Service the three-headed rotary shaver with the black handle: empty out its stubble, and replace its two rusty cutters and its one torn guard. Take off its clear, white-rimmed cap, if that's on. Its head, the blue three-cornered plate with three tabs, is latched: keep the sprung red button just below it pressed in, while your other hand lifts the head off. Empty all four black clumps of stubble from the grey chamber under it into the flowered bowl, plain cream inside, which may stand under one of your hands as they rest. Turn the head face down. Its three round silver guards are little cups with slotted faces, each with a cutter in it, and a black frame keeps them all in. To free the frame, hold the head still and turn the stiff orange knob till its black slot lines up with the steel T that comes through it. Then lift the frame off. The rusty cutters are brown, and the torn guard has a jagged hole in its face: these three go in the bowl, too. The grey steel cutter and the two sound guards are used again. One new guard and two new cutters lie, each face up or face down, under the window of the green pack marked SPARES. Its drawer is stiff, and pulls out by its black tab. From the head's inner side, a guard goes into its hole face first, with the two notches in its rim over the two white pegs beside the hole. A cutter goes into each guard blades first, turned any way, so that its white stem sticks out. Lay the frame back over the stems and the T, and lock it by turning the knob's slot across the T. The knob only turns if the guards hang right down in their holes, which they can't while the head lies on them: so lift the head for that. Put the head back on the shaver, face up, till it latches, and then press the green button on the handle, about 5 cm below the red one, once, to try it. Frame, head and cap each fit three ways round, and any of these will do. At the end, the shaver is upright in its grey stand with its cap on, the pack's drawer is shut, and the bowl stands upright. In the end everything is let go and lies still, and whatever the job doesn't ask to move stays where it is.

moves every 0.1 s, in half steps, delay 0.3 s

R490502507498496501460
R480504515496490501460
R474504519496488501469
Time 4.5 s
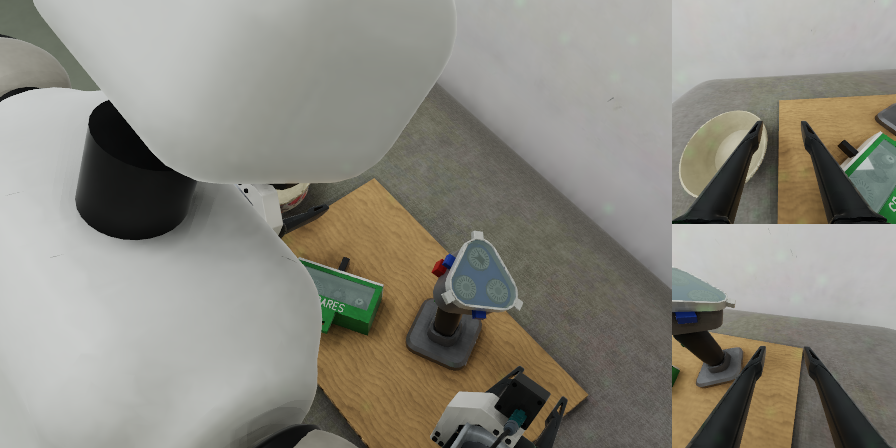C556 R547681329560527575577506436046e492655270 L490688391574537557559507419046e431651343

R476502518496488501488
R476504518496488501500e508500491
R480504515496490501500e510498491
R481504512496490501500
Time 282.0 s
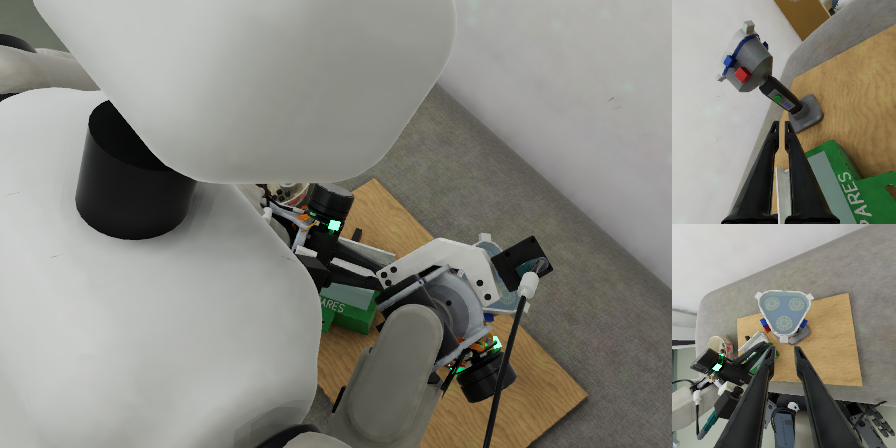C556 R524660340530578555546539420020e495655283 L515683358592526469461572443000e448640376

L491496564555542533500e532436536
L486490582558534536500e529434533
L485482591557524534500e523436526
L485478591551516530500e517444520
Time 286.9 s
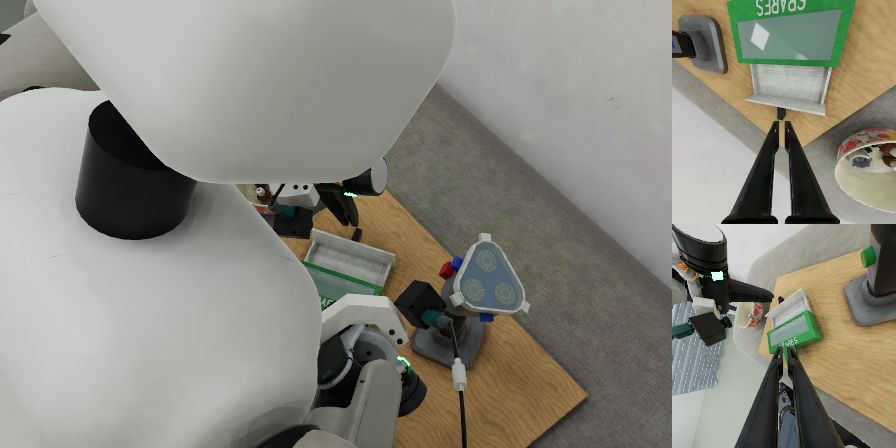C556 R499682351495556583560568458000e491655273 L504691383534593485413537533000e460621387

R485510511506498505500e514500506
R490512507504496501500
R489508506
R492506509503498503500
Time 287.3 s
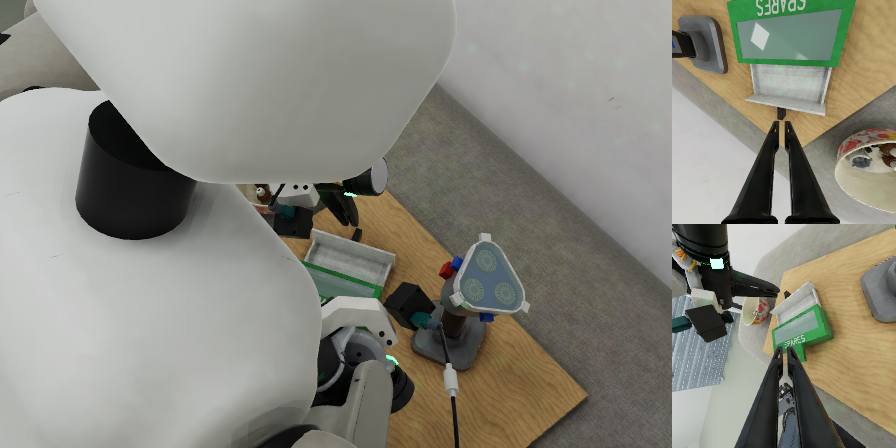C556 R496684353492552585558572462000e491655275 L504691383534593485413537533000e460621387

R493504511
R495504512504498501500
R497504509
R497504509503500503500e515500508
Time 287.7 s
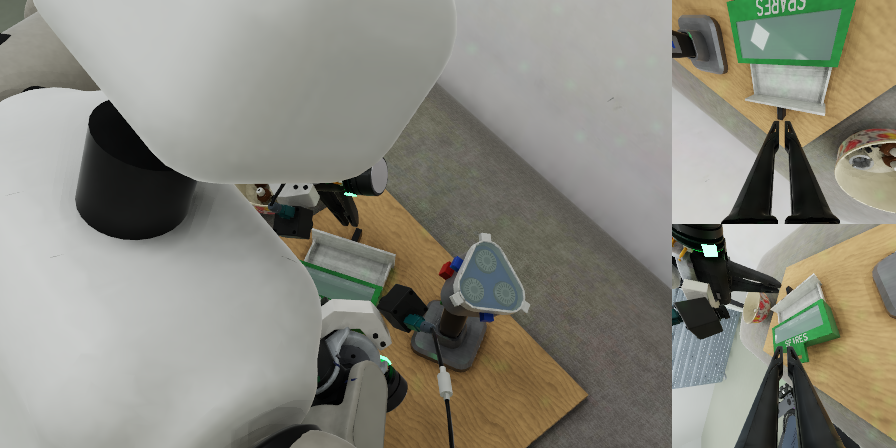C556 R494686354490550586558573464000e492655276 L504691383534593485413537533000e460621387

R497502509e519500509
R500506506
R500504506498498501500
R500502506
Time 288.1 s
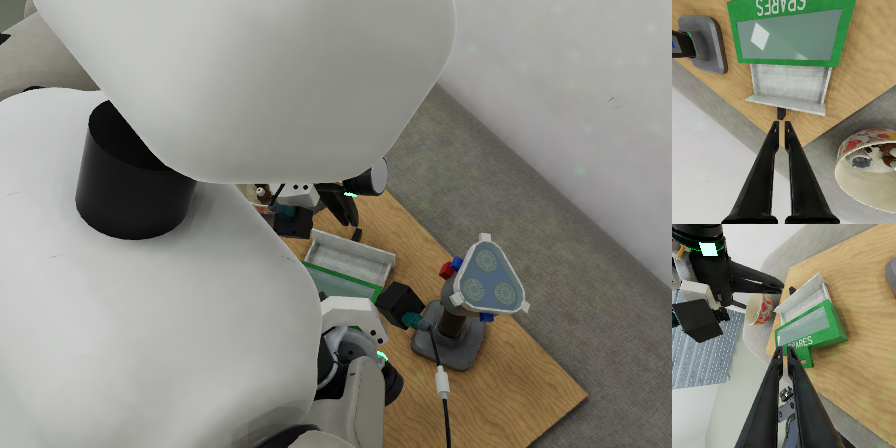C556 R493687356489547587557575466000e493655278 L504691383534593485413537533000e460621387

R501500508501498502500
R498500507
R500500506501500504500
R500502506e515498508
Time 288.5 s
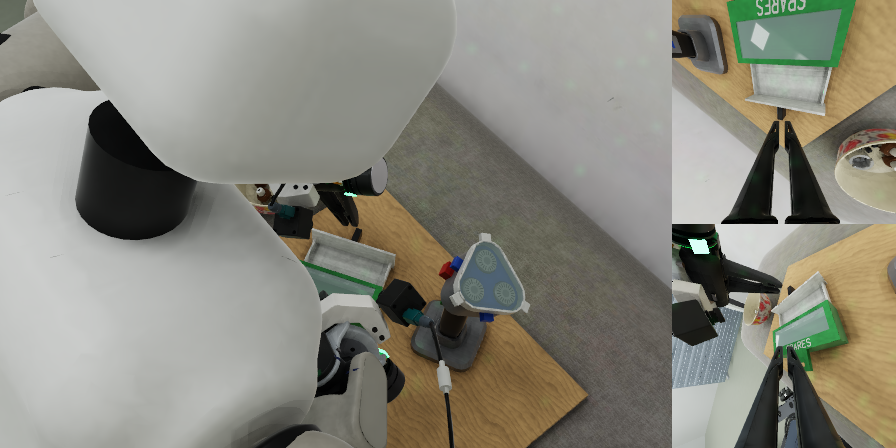C556 R494688357488548587557575466000e495655279 L504691383534593485413537533000e460621387

R501502508e517498507
R502504506
R500502506501498502500
R498500507
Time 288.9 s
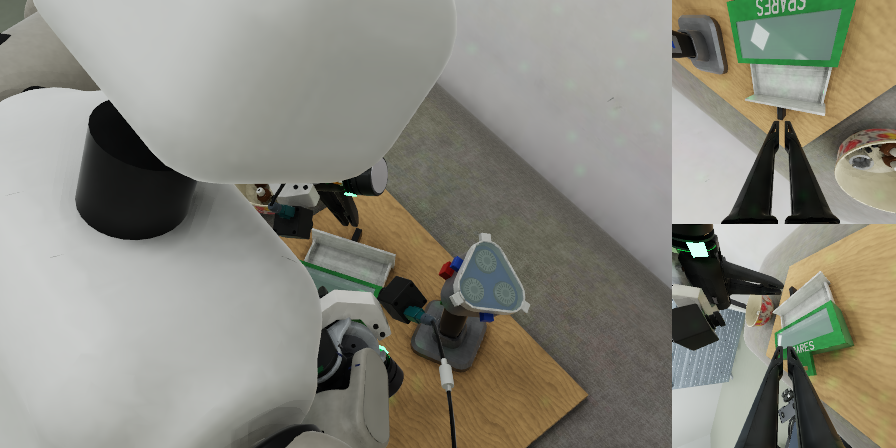C556 R494688358487547587555576467000e496655280 L504691383534593485413537533000e460621387

R500500506
R499500504
hold
hold
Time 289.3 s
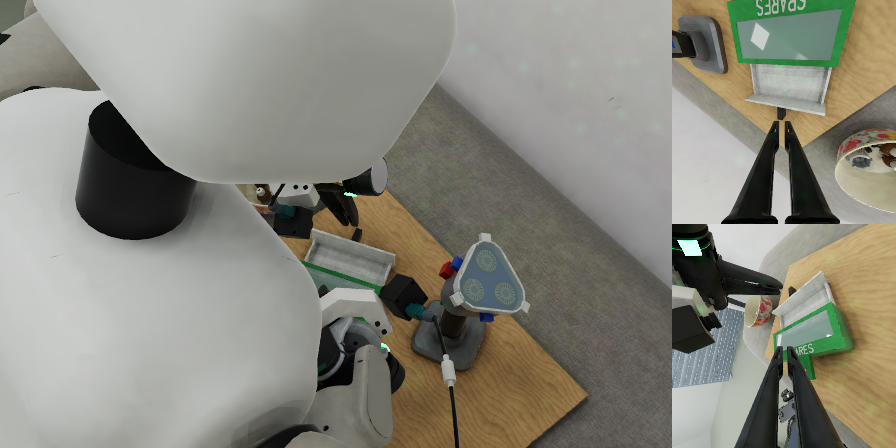C556 R494688359486548587555576467000e497655282 L504691383534593485413537533000e460621387

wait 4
L500500500500500500517
L500500500500500500517
L500500500500500500512
hold
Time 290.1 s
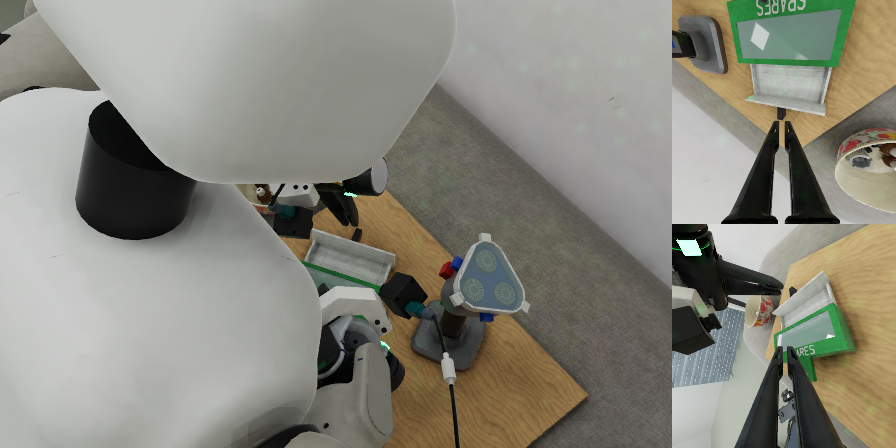C556 R494688360486547587555577467000e497655282 L504691383534593485413537533003e460621387

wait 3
R501502502 L502500499
R501504502 L502502499
R501506502 L502504499
R502506499 L502504499
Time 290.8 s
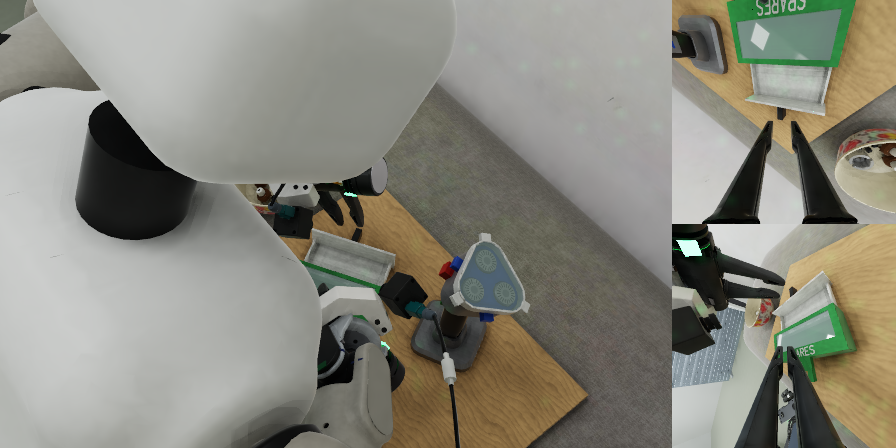C556 R494688360486547587555577467000e497655282 L504691383534593485413537533017e460621387

R502504499 L502504499
R500504500498502501500 L502504499
R501506502 L502504499
R501504502e514498504
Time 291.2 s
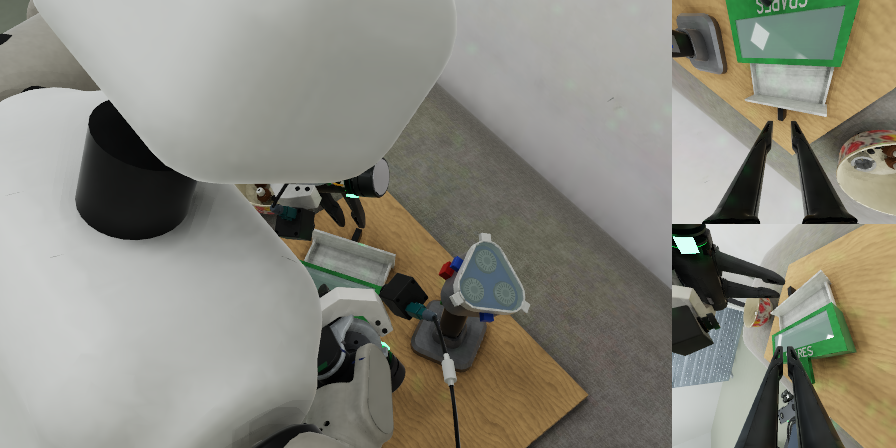C556 R494689360486547587555577467000e497654283 L504692383534593485413537533017e460622387

R500502500e517498501 L502504499
R501506497 L502504499
R501508497 L501504497
R500506500 L502504499
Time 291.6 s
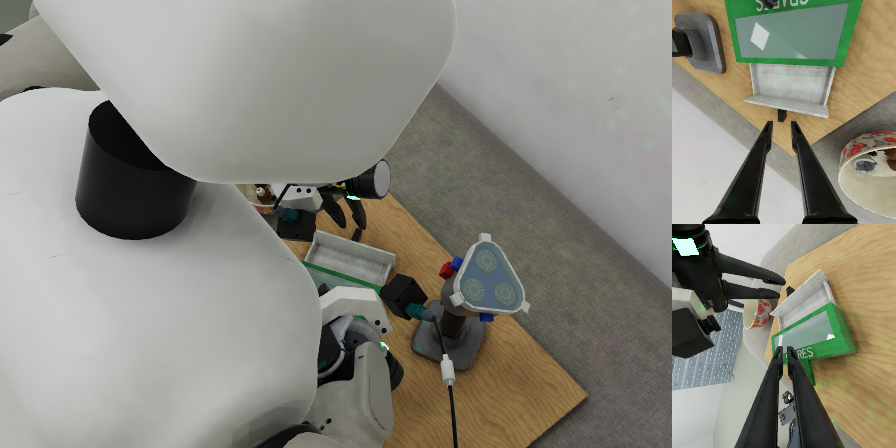C556 R494690361487547587554577467000e498654284 L504693383534593485413537533017e461622386

R500504500 L502506499
R500504500 L502504499
R500506500
R498504501
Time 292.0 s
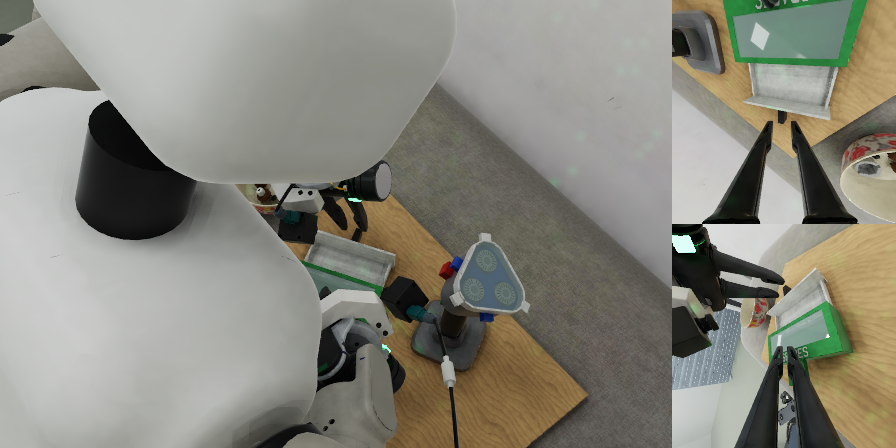C556 R494691360487548587555577466000e499654284 L505693383534593485413537533017e461623386

R498504501
R498504501
R500506500e512498505
R500506500e514498504
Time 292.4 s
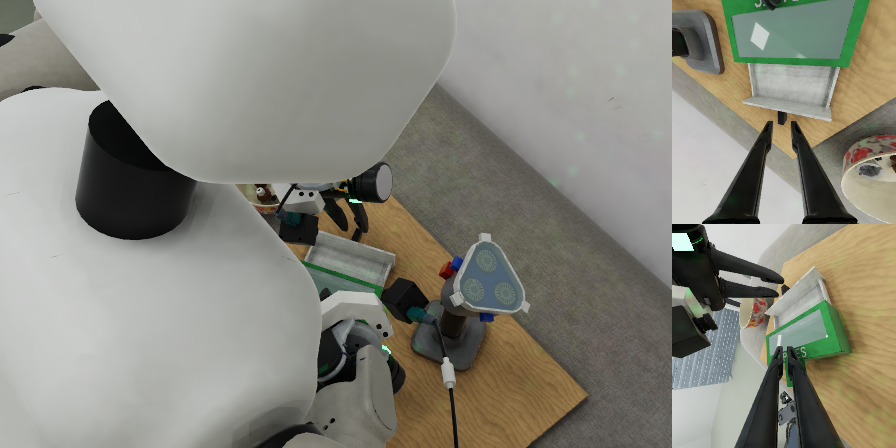C556 R494692360487548587555577466000e499654285 L505694383534593485413537533017e461623385

R501508497
R500500500500500500500
hold
hold
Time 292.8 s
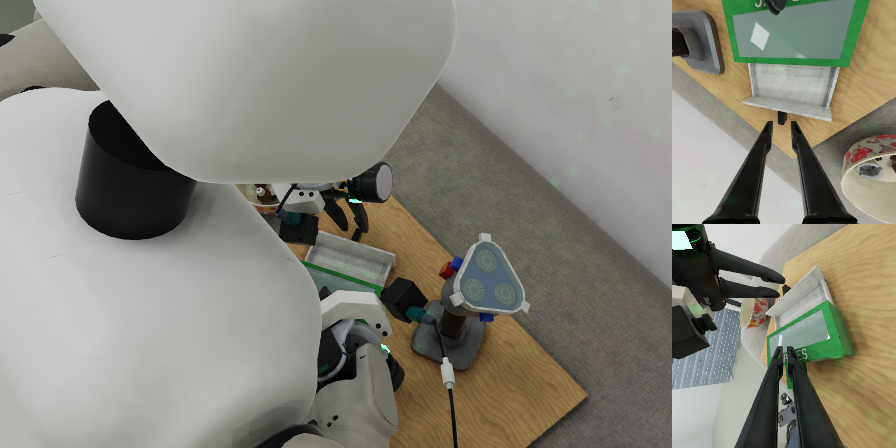C556 R494692361487547587554577467000e501654285 L505694383534593485413537533017e461623385

hold
R500504500 L503508497
R500504500 L505518496
L500514485
L492506475
L491502478
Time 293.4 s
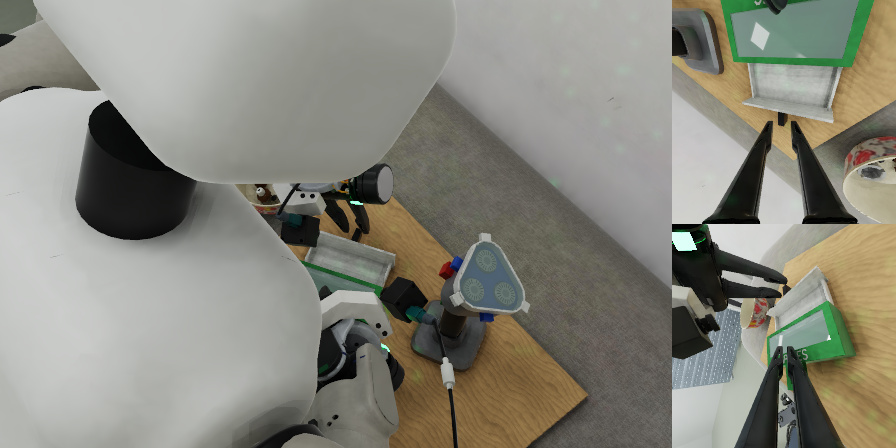C556 R494692361486546588554577467000e501654286 L505695383534593485413537533017e462624385

L490500480
L488500476
L491500478
L491500480
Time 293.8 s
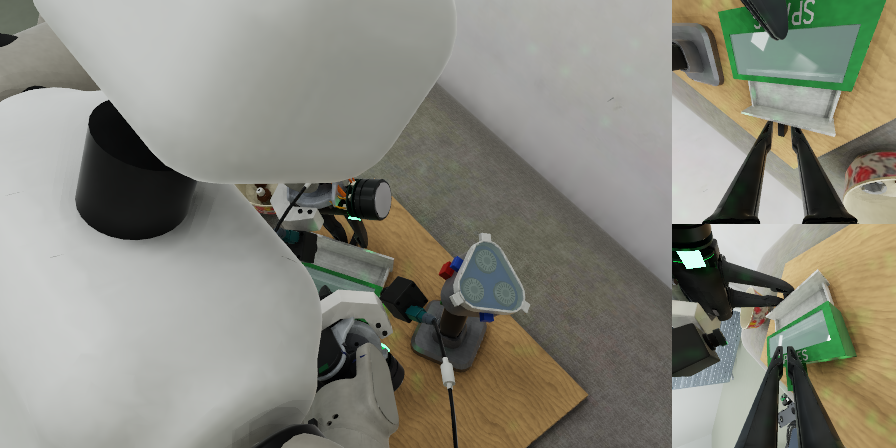C556 R494692361486546588554577467000e501654286 L505696378535593485413537533017e462625384

L491500478
Re513498500 L489502478
Re513498500 L493502483
R501504497 L494500487
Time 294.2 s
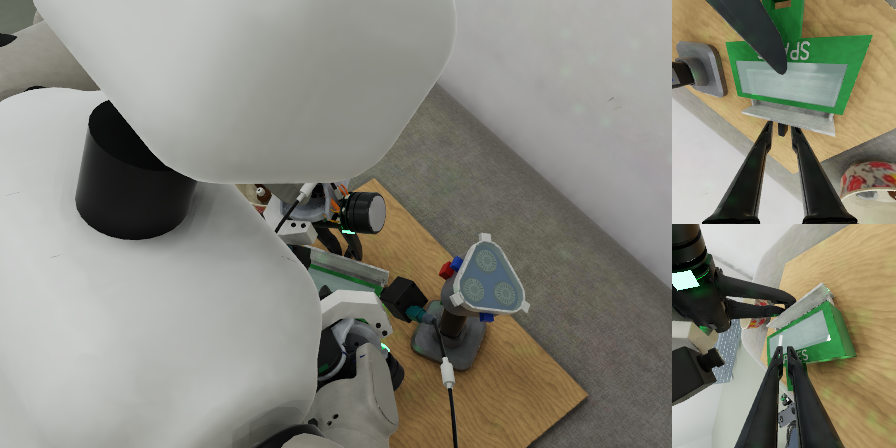C556 R494692361486546588554577467000e501653286 L503696374535593485413537533017e460625385

R501502497 L494500489
R501502497 L494500489
R501502497 L496500495
R501504497
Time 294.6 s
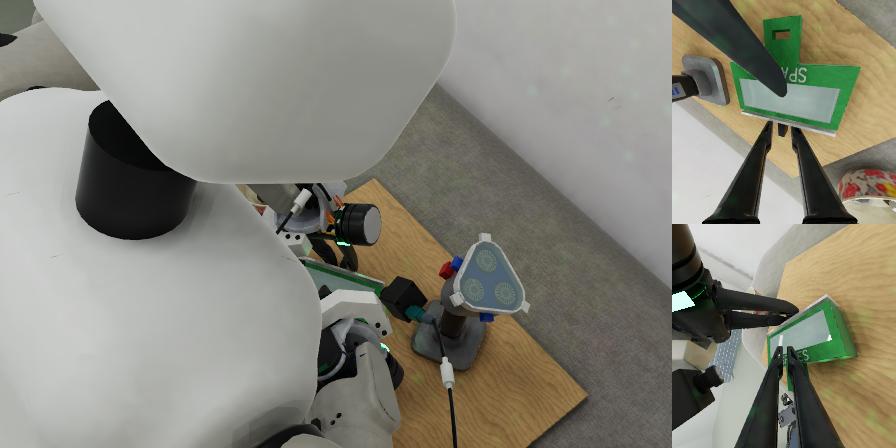C556 R494692361486546588554578468000e502653286 L502696371535593485413537533017e460625385

L499500503
L501500508
R499474498 L502472508
R499446498 L501444504
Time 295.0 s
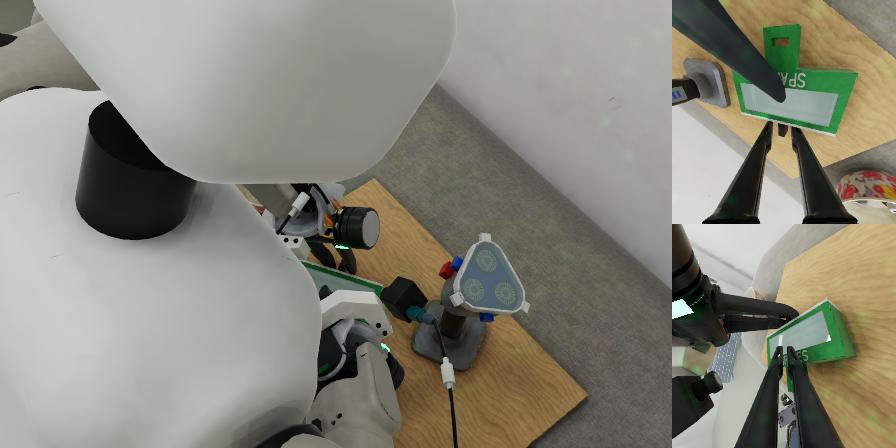C556 R494692361486546588554578468000e502653285 L501696370534593485413537533017e459624386

R500462500 L503458503
R502490499 L503486503
R499500498
hold
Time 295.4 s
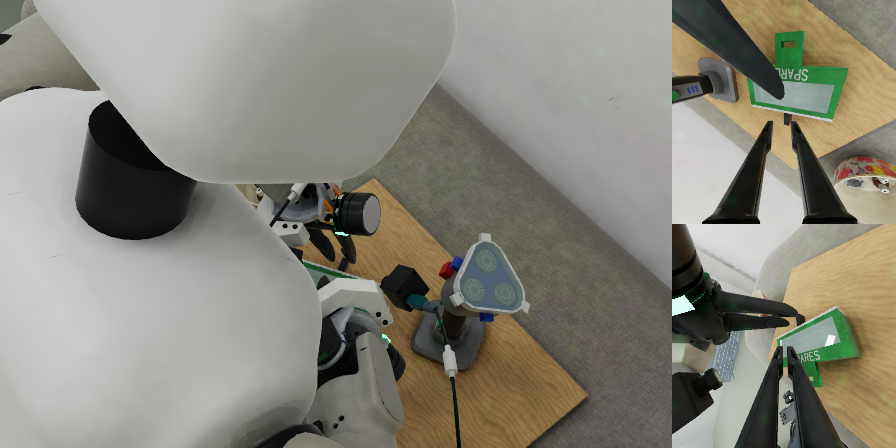C556 R494686361486547587554577467000e503653283 L501690371534593485413537533017e458622388

hold
hold
hold
hold
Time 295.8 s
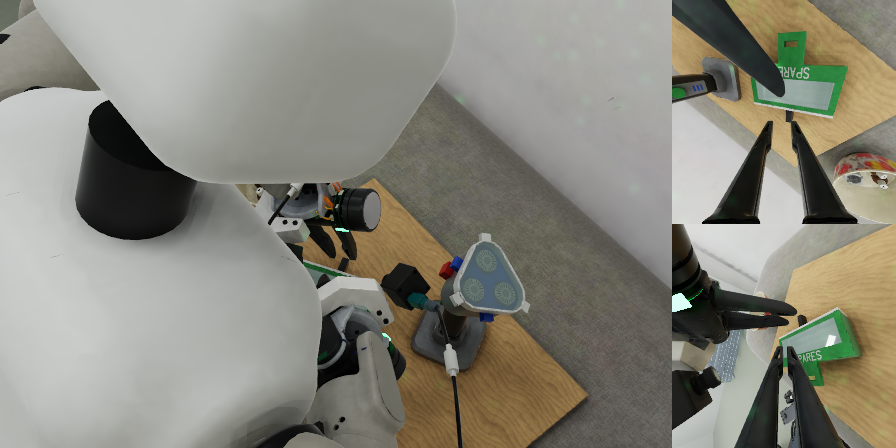C556 R494686361486547587554577467000e504654282 L501689371534593485413537533017e458620388

R498482486 L493482511
R497466471 L486466521
R495460466 L481460527
R495460466 L481460525
R498478480500500500540 L488476514502502499529
R500496494500500500540 L497494505502502499529
R500500500500500500535 L498502501501500502515
